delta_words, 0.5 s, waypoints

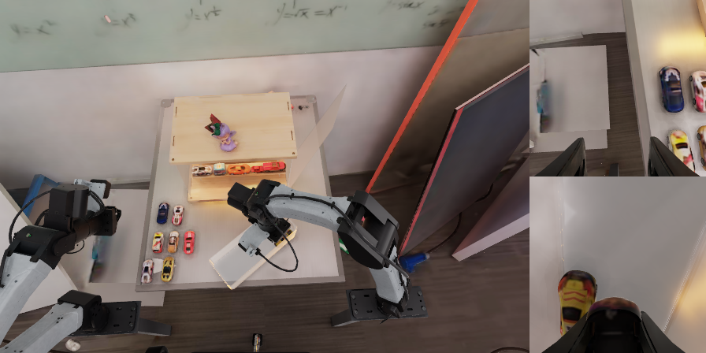R 28 908 302, 10 99 1, -75 7 66, 28. L -402 793 315, 3 81 58, 100 0 -5, 40. Camera 956, 1 88 47, 100 -1 0

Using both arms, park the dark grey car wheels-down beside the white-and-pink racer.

R left 16 up 90 near 26 tipnear 7 cw 20 tipleft 6 close 10 L right 0 tipaway 0 open 1
